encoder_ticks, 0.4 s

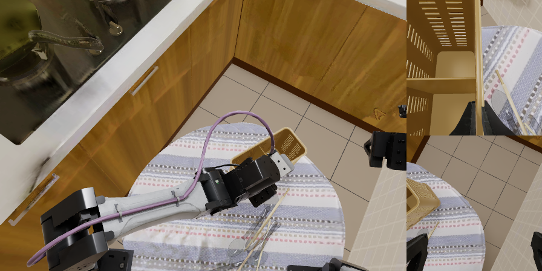R joints -14 74 91 -80 -5 -12, 271 -363 302, 46 -2 -89, -2 -100 2, 90. L joints -64 107 77 -15 -6 -7, 237 -139 144, 40 -58 -71, -82 -58 1, 4. Camera 31 13 854, 40 3 -92, 7 -100 0
1888,2894,3080,1142,1991,1909,90,1315,3270,2922,1877,1978,1964,4

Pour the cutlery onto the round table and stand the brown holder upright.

1888,2894,3080,1142,1991,1909,90,1318,3268,2919,1870,1970,1960,0
